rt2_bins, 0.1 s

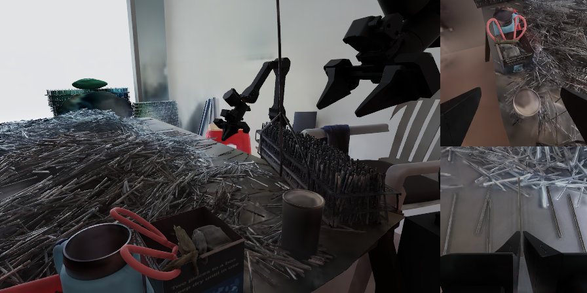R 343 -304 52, 58 37 -72, 53 -85 -1, 1. L 351 446 283, 75 2 -66, 2 -100 0, 86. Camera 641 804 332, -24 -93 -27, -97 25 0

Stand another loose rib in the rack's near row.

0 129 128 134 128 128 128 255 128 128 128 128 128 128 0
